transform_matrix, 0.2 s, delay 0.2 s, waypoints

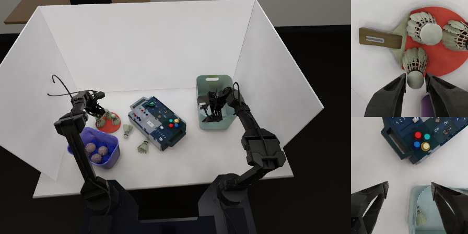R 349 -196 257, 11 44 -89, 99 6 15, 70. L 483 424 91, 1 0 -100, -49 -87 -1, 27. Camera -186 -22 1054, 55 -3 -83, -6 -100 0
right matrix: -0.123 0.986 0.112 0.349 0.897 0.062 0.438 -0.196 0.425 0.155 -0.892 0.257; gripper: 0.070
left matrix: 0.871 -0.491 0.015 0.483 -0.491 -0.871 0.002 0.424 0.012 -0.009 -1.000 0.091; gripper: 0.027

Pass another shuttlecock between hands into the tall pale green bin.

right matrix: -0.160 0.978 0.135 0.289 0.747 0.031 0.664 -0.146 0.645 0.208 -0.735 0.250
left matrix: 0.869 -0.495 0.000 0.479 -0.495 -0.869 -0.008 0.423 0.004 0.007 -1.000 0.083; gripper: 0.009
